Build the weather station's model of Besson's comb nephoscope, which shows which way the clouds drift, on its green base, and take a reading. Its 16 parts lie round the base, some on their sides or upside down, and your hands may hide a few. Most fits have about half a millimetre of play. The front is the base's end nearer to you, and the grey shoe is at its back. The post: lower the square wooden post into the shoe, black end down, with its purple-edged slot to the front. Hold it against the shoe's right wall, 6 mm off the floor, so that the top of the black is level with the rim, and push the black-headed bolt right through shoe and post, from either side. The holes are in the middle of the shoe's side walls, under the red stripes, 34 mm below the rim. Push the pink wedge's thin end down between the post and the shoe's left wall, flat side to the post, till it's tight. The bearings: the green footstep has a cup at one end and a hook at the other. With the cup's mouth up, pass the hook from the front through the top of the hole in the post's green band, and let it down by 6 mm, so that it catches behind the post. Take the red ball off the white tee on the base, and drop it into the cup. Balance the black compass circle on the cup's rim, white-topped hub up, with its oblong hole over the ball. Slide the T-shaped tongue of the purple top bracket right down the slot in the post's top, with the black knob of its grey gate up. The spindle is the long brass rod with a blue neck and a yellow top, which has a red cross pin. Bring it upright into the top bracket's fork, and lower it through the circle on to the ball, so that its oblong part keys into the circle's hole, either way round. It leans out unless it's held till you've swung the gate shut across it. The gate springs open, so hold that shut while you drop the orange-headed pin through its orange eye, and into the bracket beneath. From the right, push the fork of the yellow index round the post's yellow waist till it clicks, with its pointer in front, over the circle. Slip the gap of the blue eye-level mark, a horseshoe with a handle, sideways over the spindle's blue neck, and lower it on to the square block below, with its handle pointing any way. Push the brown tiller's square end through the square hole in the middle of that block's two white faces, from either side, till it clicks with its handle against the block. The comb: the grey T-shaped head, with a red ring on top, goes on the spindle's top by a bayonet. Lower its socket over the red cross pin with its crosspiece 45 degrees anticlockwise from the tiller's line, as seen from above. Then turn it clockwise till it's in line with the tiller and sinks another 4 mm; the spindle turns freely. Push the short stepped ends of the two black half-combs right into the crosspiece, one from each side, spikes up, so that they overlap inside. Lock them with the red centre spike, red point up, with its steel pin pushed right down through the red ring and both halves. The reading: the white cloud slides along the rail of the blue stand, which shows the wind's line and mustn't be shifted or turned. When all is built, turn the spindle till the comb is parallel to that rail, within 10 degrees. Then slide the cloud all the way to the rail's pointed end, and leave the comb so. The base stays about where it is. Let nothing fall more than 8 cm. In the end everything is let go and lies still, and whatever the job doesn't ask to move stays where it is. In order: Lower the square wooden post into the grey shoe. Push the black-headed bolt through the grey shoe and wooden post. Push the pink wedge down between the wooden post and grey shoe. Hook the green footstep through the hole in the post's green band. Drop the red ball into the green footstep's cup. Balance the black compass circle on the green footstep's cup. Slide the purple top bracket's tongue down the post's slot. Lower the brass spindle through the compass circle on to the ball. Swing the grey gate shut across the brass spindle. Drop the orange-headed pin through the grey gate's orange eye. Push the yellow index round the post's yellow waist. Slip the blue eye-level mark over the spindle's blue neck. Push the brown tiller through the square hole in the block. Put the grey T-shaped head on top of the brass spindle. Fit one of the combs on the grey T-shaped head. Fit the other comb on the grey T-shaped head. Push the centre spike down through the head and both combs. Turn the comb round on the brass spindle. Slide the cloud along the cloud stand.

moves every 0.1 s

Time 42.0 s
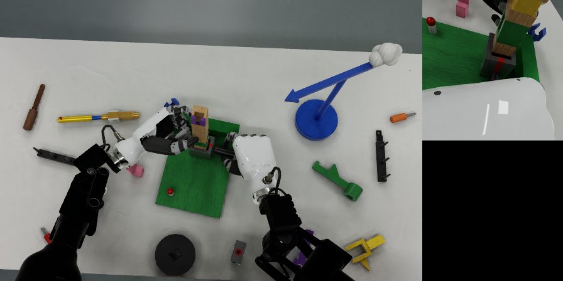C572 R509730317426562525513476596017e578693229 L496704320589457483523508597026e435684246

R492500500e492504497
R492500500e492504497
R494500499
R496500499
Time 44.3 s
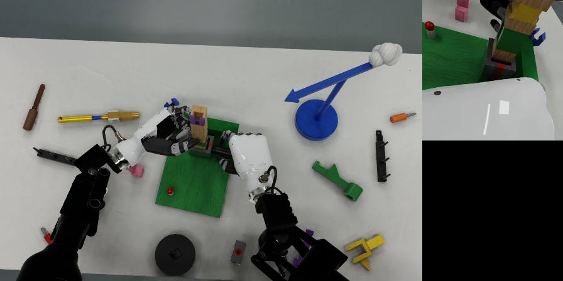C572 R507730318425561525512475596026e576694229 L496703320588457482523507597032e435684246

L500502501
L500502500
L500502500
L500502500
L501502500
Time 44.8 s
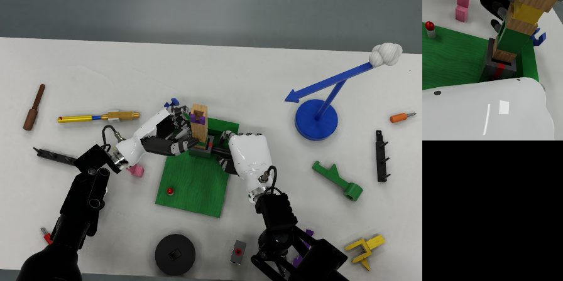C572 R507730318425561525512476596026e576694229 L496704320589457482523507597032e435684246

hold
hold
hold
hold
R500501500500500500469 L500500501500500500464
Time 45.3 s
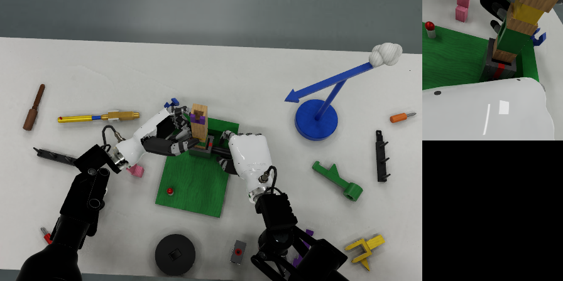C572 R507730318425561525512476596022e576694229 L496704320589457483523508597029e435684246

R500501500500500500469 L500500503500500500464
R500500500500500500488 L501500502500501500480
R500500500500500500488 L500500501500500500480
R500500500500500500488 L501500501500500500480
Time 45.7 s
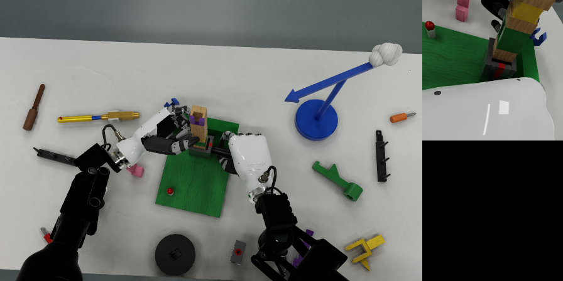C572 R507730318425561525512476596017e576694229 L497704320589457482523508597026e436684246

L503500501
L504500500
L504500500
L503500500
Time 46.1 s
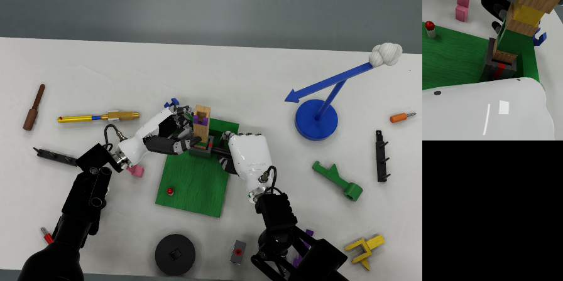C572 R507730318425561525512476596017e576694229 L497704320589457482523508597026e436684246

hold
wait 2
L501499500
hold
L500499500500500499490
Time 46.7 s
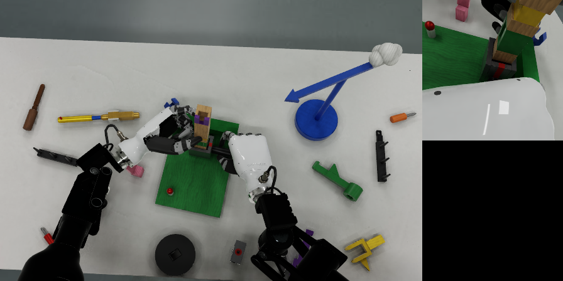C572 R507730318425561525512476596017e576694229 L498704320589457483523508597026e436684246

L500499500500501497490
L500499500499501496490
L500499499499501495490
L500499499500501496490
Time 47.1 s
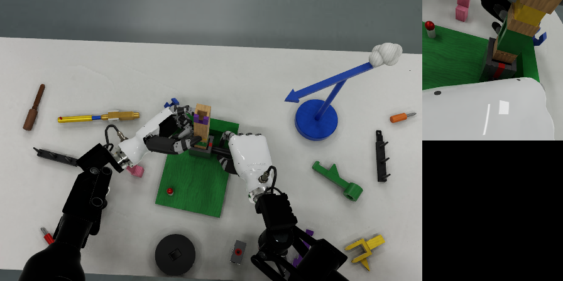C572 R507730318425561525512476596017e576694229 L498704320588456483523509597026e437684246

L500499499500501496490
L500499499500501496490
L500499499500501496490
L500498498499500497527
L500498498499500497527
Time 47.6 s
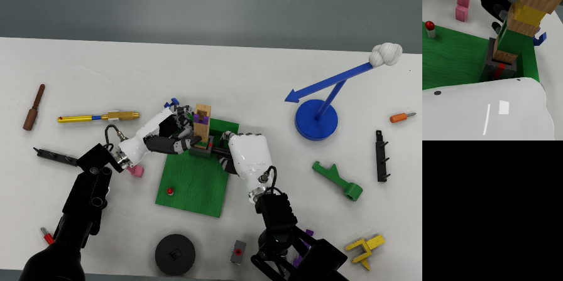C572 R507730318425561525512476596017e576694229 L498703320588455483523509597032e437684246

L500498498499500497517
L500503499499500500505
L500503499
L500503499
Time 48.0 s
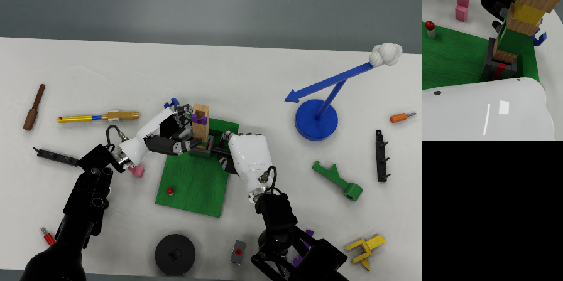C572 R507730318425561525512476596017e576694229 L498702320587454483524509597039e437684246

L499503499
L499503499
L499503499500500503500
L498503500500500505500
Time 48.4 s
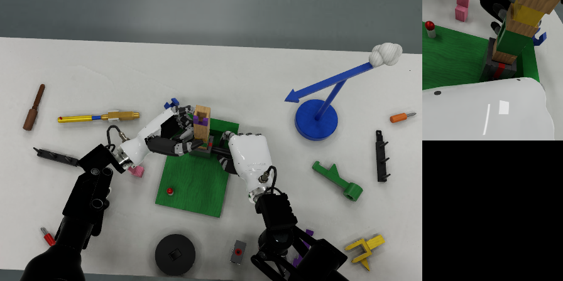C572 R507730318425561525512476596017e576694229 L498703319588455483524509597039e436685245

L497501501501499505500
L496499502502499507500
L496499501503500509500
L495501501504500513500
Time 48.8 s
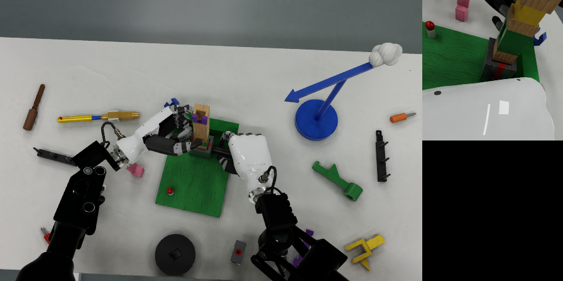C572 R507730318425561525512476596017e576694229 L498704320592465482523509597039e433687242

L496504501505500517500
L495507501506500519500e477496496
L495510501506500520500e477494498
L495515500505501521500
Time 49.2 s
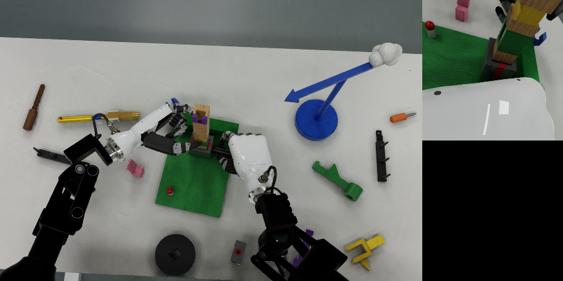C572 R507730318425561525512476596017e576694229 L496708320598497480520507598039e424686240

L495515500505500520500
L496515501505500520500
L496516500506501520500
L497515501506501520500
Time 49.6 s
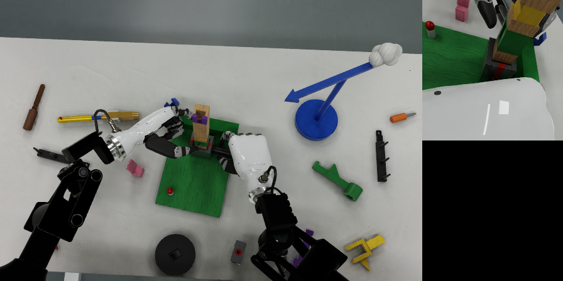C572 R507730318425561525512476596017e576694229 L494716320594527480519505598039e421685240

L498513501505500520500
L499509501505500518500
L499506500505501516500e492492505
L499503500504501513500e493492505
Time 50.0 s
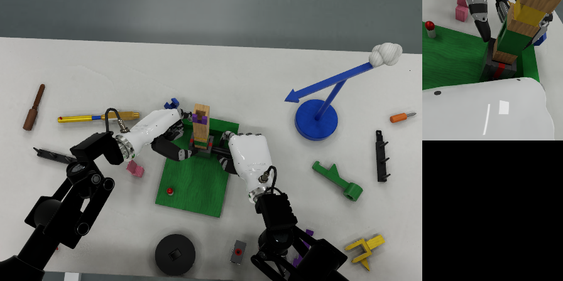C572 R507730318425561525512476596017e576694229 L493721320584551483518503598039e419683241

L499501501503500510500
L500500501503500507500
L500499501502501505500
L500498501501500504500
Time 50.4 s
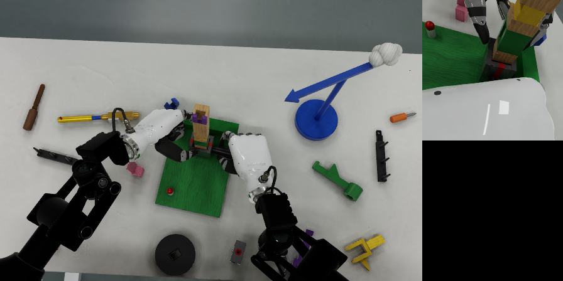C572 R507730318425561525512476596017e576694229 L493721320579560484518502598039e418682242

L500498501501500504500
hold
hold
hold
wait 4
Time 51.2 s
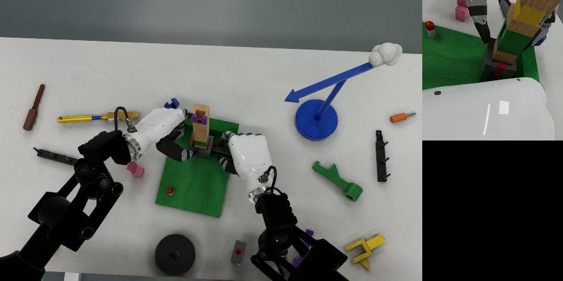C572 R507730318425561525512476596017e576694229 L493721321577562485518501598039e419682242

R500500500500500500523 L501500501501500500460
R500500500500500500523 L503500502501500500460
R503495500500500500512 L503500500500500500480
R505489499500500500505 L501500500500500499480
